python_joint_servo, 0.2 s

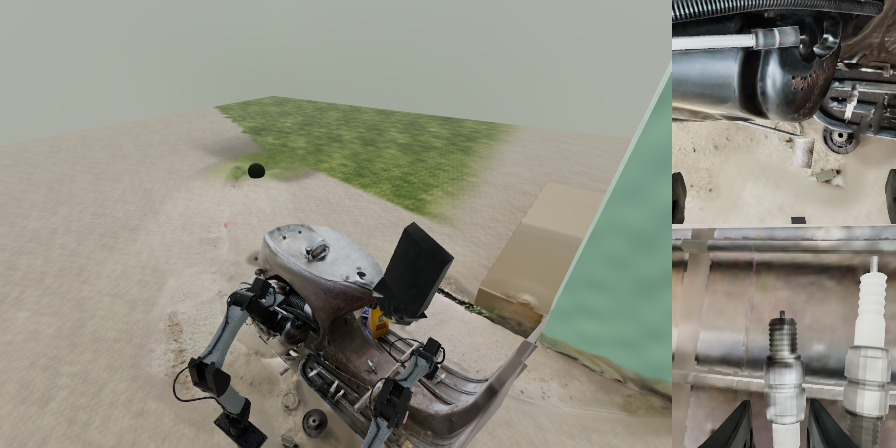R joints -4 153 136 -44 -5 3, 623 -261 16, 49 5 -87, -8 -99 -10, 28. L joints 13 76 98 -84 7 12, 272 273 309, 48 -1 -88, -1 -100 1, 98. Camera -298 -414 1273, 71 48 -51, 56 -83 0
right.servo_j([-0.076, 2.665, 2.376, -0.774, -0.083, 0.051])
right.gripper.move(0.028)
left.servo_j([0.231, 1.330, 1.708, -1.461, 0.122, 0.210])
left.gripper.move(0.098)

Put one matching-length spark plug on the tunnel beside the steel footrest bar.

right.servo_j([-0.081, 2.646, 2.466, -0.858, -0.085, 0.045])
right.gripper.move(0.035)
